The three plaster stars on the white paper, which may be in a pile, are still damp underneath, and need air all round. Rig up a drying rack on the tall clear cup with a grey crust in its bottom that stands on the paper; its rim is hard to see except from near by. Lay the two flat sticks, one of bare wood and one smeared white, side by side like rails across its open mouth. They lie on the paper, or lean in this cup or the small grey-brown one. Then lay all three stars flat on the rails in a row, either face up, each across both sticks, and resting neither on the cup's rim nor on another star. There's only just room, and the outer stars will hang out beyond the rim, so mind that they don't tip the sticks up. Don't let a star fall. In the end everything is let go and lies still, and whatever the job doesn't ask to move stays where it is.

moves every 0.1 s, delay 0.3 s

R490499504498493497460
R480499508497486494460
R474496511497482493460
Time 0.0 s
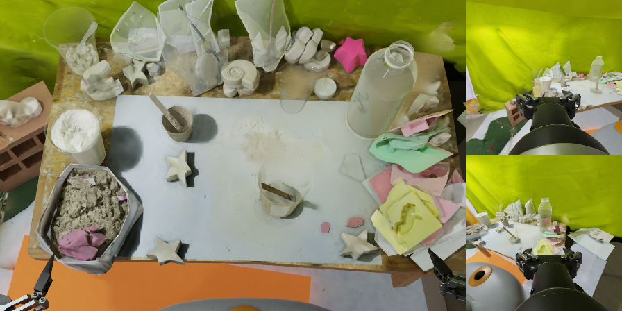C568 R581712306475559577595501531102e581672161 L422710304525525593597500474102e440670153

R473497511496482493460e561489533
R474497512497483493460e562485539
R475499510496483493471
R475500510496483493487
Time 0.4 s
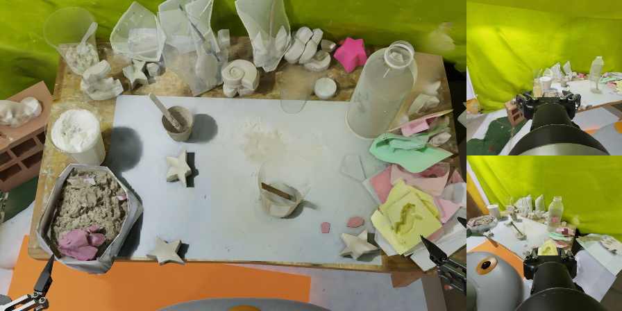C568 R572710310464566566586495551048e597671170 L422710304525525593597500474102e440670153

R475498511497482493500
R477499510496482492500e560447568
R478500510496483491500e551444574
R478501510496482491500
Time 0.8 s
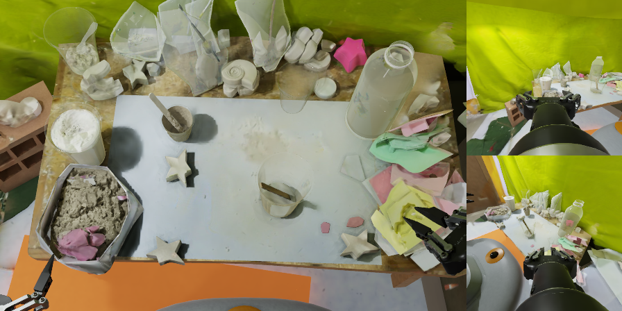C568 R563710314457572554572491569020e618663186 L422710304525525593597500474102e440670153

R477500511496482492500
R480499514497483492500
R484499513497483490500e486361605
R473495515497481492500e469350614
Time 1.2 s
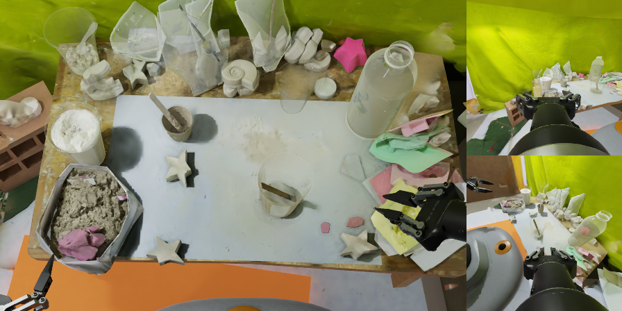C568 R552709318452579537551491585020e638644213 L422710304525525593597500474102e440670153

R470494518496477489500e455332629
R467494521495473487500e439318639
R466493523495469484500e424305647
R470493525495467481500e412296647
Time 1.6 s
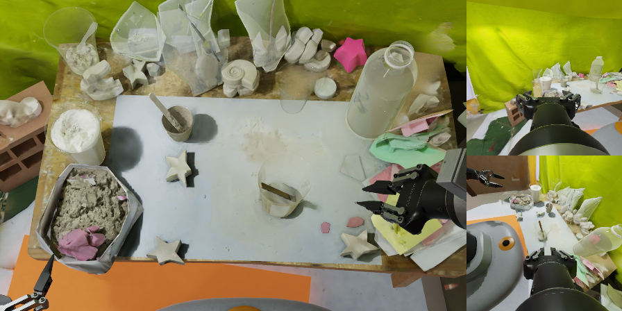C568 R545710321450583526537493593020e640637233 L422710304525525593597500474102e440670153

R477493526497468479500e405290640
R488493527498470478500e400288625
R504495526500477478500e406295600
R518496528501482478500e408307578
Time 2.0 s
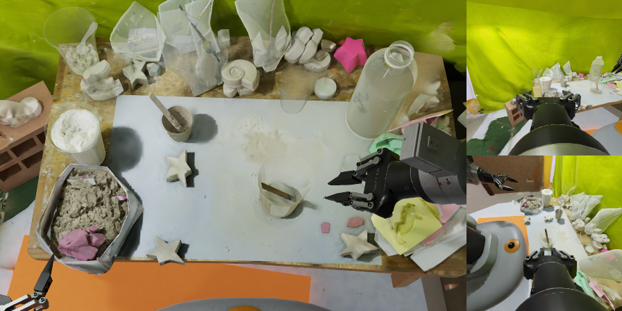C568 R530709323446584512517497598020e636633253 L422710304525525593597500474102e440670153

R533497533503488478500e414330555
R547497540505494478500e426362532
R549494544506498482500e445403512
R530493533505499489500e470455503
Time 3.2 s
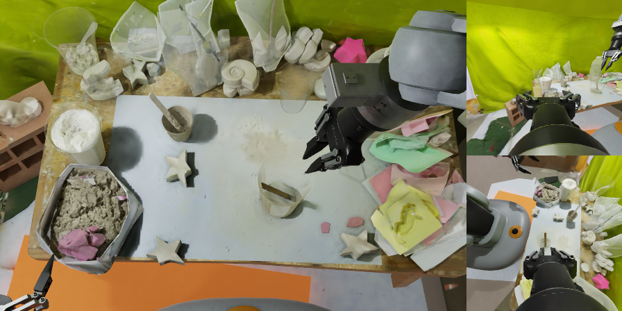C568 R526707332466594494484501599020e606583287 L422710304525525593597500474102e440670153

R481515494499498506500
R480519491498498505500
R483519494498499504500
R486519496e498518511
R490519497e498517510
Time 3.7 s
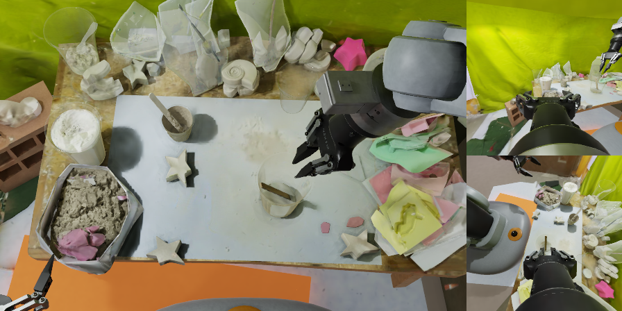C568 R522711330462592493482500598020e606586289 L422710304525525593597500474102e440670153

R491518498
R492519498
R492519498
R492519498
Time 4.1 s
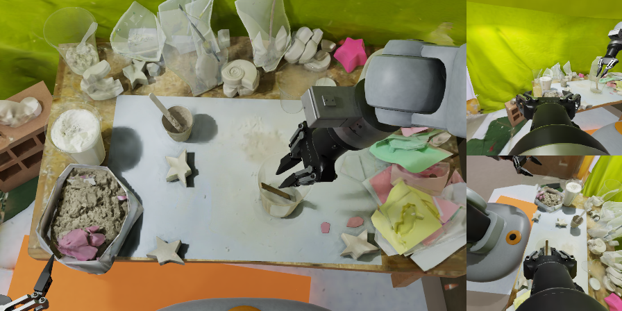C568 R516718329459591492482501598020e604592293 L422710304525525593597500474102e440670153

R494515499
R495511499
R497505500501499500479e501507502
R498502500501499500479e503505500
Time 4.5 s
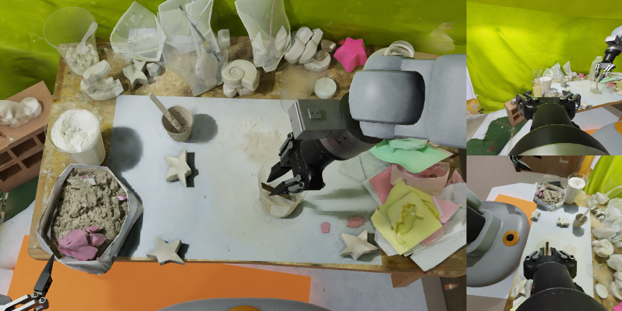C568 R513726328459591492482501598020e602597297 L422710304525525593597500474102e440670153

R499500500500501500489
R500500499499500500492
R500500499499500500492
R500500500500500500492
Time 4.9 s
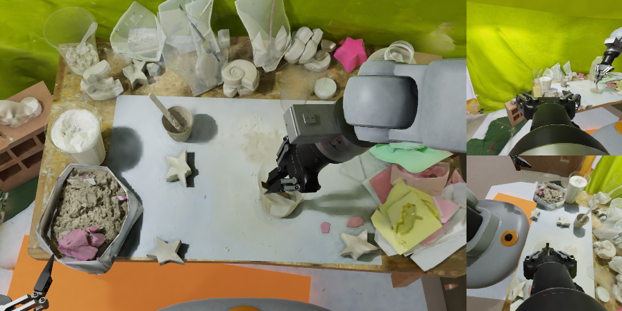C568 R512727328460591492481500598008e601599298 L422710304525525593597500474102e440670153

R498488500
R496475500
R493464499501499500492
R492461497502498500492
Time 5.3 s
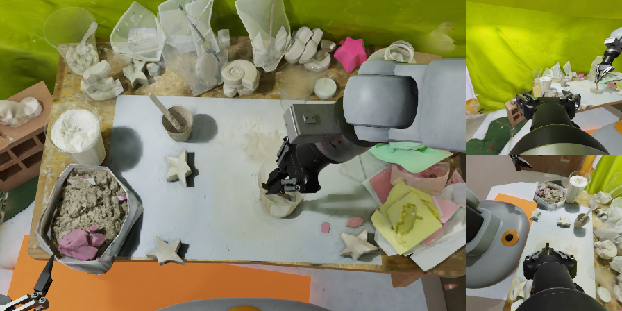C568 R512726328460591491481501598008e602598297 L422710304525525593597500474102e440670153

R491460494505494497492e504481489
R491460491508490495492e499478490
R487459488509488495492
R489461488509488494492
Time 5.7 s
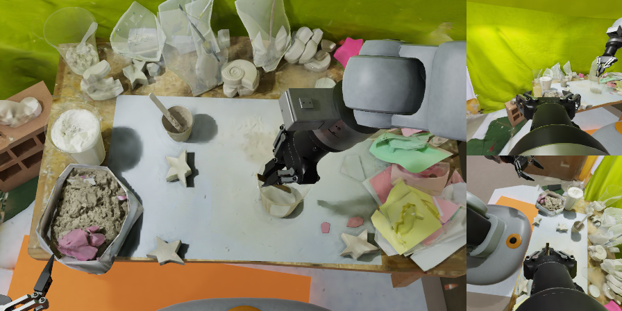C568 R510713327462592492479499598008e602591294 L422710304525525593597500474102e440670153

R493477493505492497492
R497492498502497499492
hold
hold
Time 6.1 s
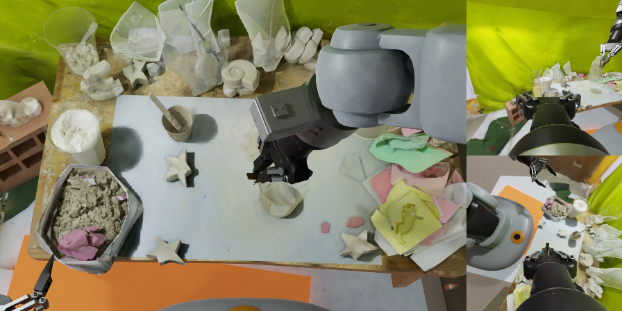C568 R506698323469595497464491593008e600581290 L422710304525525593597500474102e440670153

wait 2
R505500500504495497492
R509500501508489494492
R511503499509486493492
R513507499509486492492
R510508498509486492492
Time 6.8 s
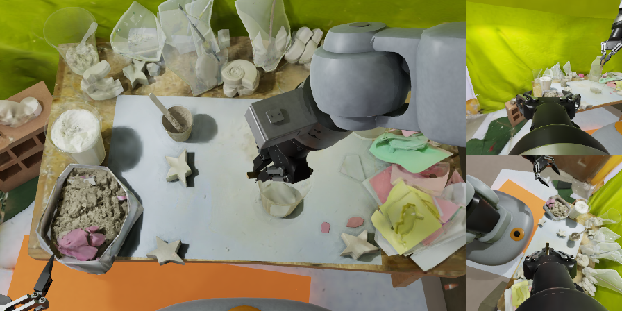C568 R508697324475597501455487589008e598578289 L422710304525525593597500474102e440670153

R506505498510486493492
R505505498510486493492
R505505498509486492492
R506506498509486492492
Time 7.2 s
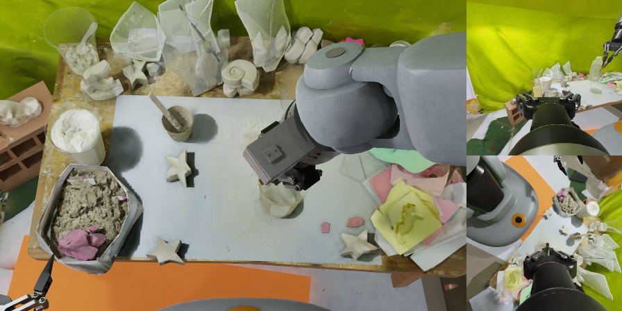C568 R512699324484598510439482577008e593573289 L422710304525525593597500474102e440670153

R506506499510486493492
R507507498509486492492
R507508498509486492492
R507508499510486492492
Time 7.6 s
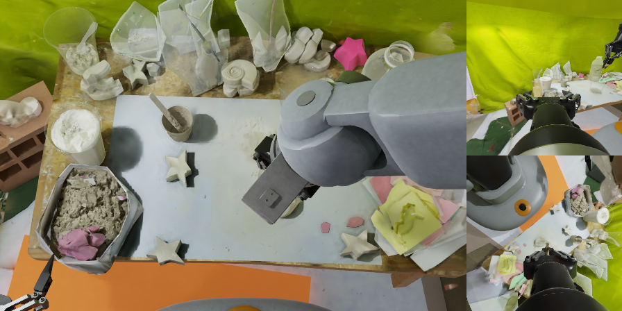C568 R514702324493597523420480557008e585568289 L422710304525525593597500474102e440670153

R508509498509487492492
R508509497509486492492e485501506
R508508498509486492492e487504507
R508511495508487492492
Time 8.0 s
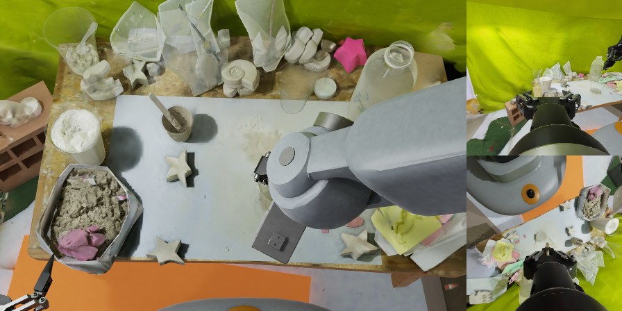C568 R516704324498593536409484537008e577565290 L422710304525525593597500474102e440670153

R508510497509487492492
R508510496508486492492e482508510
R508510496508486492492e486513512
R507513495506491494492
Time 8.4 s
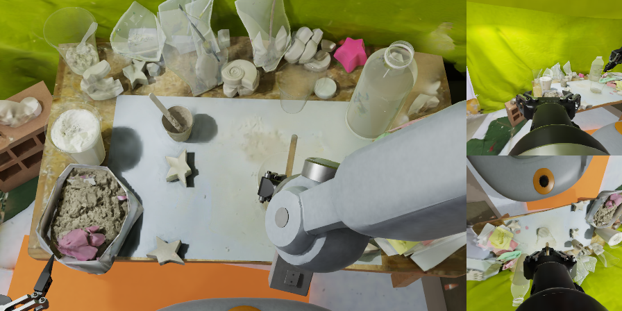C568 R518707325500588548402490518008e570566293 L422710304525525593597500474102e440670153

R506514495503494496492
R504511497502496497492e504517512
R503508498e519522514
R501509496
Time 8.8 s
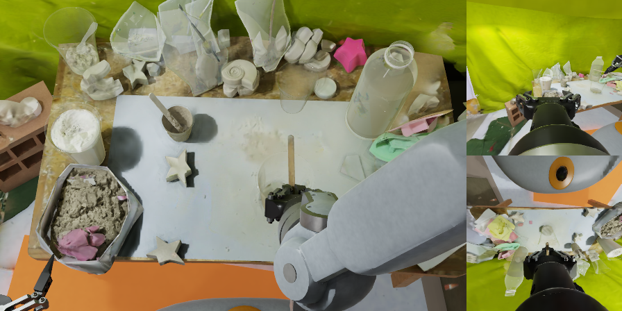C568 R520710324499582557400499501008e564570297 L422710304525525593597500474102e440670153

R500508498
R500507499
R499507500
R499506500
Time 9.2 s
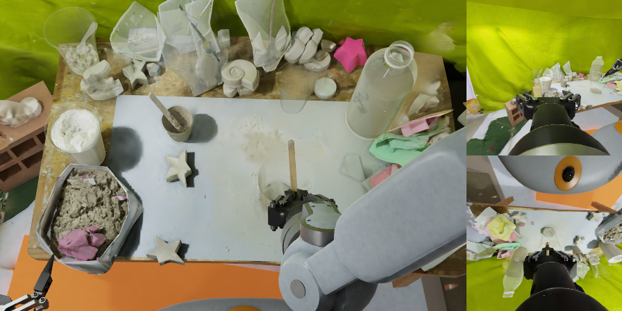C568 R521713323500581558400501498008e568577301 L422710304525525593597500474102e440670153

R500503501
Re508506501
Re507504501
hold
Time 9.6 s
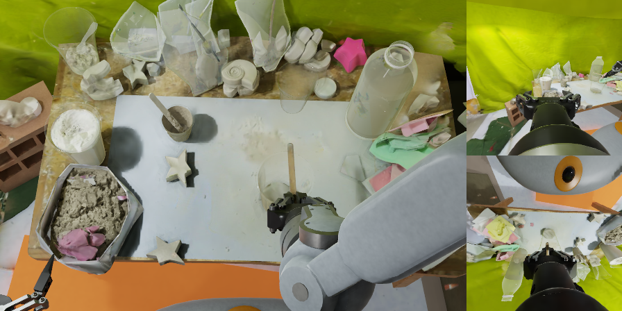C568 R521715323500581558400501498008e572582304 L422710304525525593597500474102e440670153

hold
hold
hold
hold
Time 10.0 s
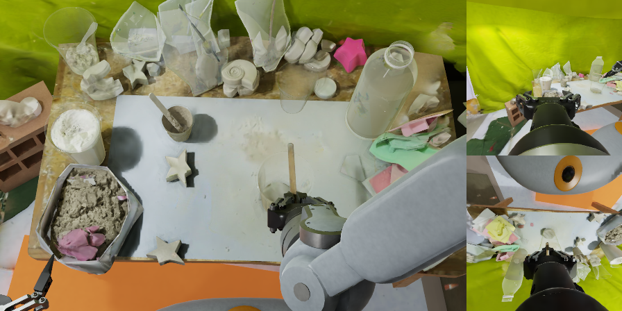C568 R521716323500581558400501498008e573583304 L422710304525525593597500474102e440670153

hold
R500500500500500500514
R500500500500500500513
R500500500500500500510
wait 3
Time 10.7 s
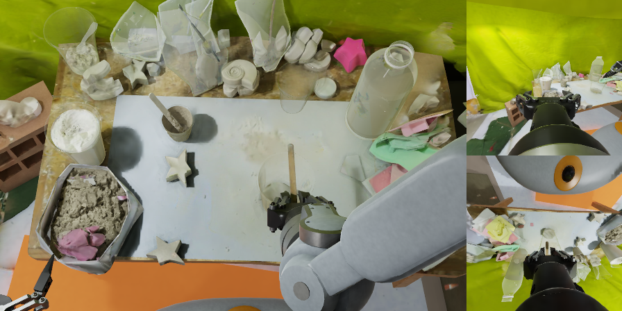C568 R521716324500581558400501498020e574583304 L422710304525525593597500474102e440670153

hold
R499487493
R497474487500499500500
R483480499501491501500e524497492
R473492516501486502500e525509498
R479500517500490502500
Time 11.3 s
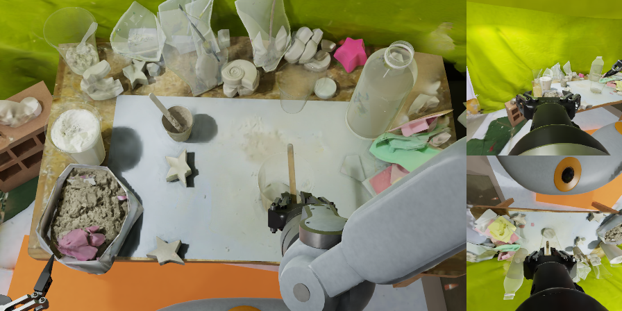C568 R521713322500582558400501499020e575582303 L422710304525525593597500474102e440670153

R478499520501489501500
R475500522501487500500e509508502
R478499523502489501500e510511503
R477501521501489502500
